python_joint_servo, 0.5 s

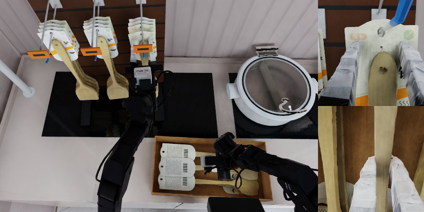R joints 42 115 -73 30 10 -48, 260 -52 42, -1 34 -94, 100 2 -1, 16. L joints -20 112 -96 -61 21 16, 516 225 503, 82 10 57, 12 -99 1, 41. Camera 72 161 1042, 42 2 -91, 3 -100 0
right.servo_j([0.731, 2.001, -1.281, 0.526, 0.180, -0.845])
right.gripper.move(0.016)
left.servo_j([-0.342, 1.963, -1.669, -1.069, 0.359, 0.276])
left.gripper.move(0.041)

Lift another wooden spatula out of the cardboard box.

right.servo_j([0.730, 1.995, -1.305, 0.555, 0.180, -0.845])
right.gripper.move(0.000)
left.servo_j([-0.326, 2.033, -1.745, -1.057, 0.352, 0.276])
left.gripper.move(0.042)
